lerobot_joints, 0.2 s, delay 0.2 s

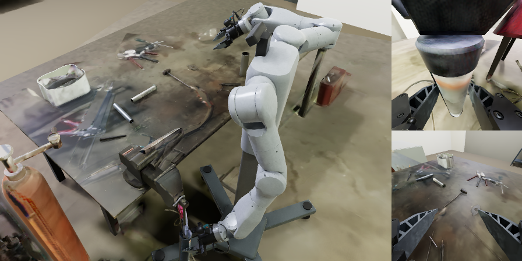R joints 13 33 -13 -119 65 33 31, 360 -396 214, 75 31 -59, 39 -92 1, 82. L joints -64 86 78 -43 -21 -42 2, 149 399 -291, 74 48 -46, 52 -85 -6, 48. Camera -146 913 963, 30 -65 -70, -91 -42 0
{"right_j1.pos": 12.7, "right_j2.pos": 32.7, "right_j3.pos": -13.0, "right_j4.pos": -119.2, "right_j5.pos": 64.8, "right_j6.pos": 32.9, "right_j7.pos": 31.1, "right_grip.pos": 99, "left_j1.pos": -63.9, "left_j2.pos": 86.0, "left_j3.pos": 77.9, "left_j4.pos": -43.0, "left_j5.pos": -21.0, "left_j6.pos": -42.5, "left_j7.pos": 2.2, "left_grip.pos": 59}

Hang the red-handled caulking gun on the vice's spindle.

{"right_j1.pos": 12.7, "right_j2.pos": 32.7, "right_j3.pos": -13.0, "right_j4.pos": -119.2, "right_j5.pos": 64.8, "right_j6.pos": 32.9, "right_j7.pos": 31.1, "right_grip.pos": 99, "left_j1.pos": -65.5, "left_j2.pos": 85.4, "left_j3.pos": 77.6, "left_j4.pos": -40.5, "left_j5.pos": -20.9, "left_j6.pos": -43.7, "left_j7.pos": 2.5, "left_grip.pos": 7}
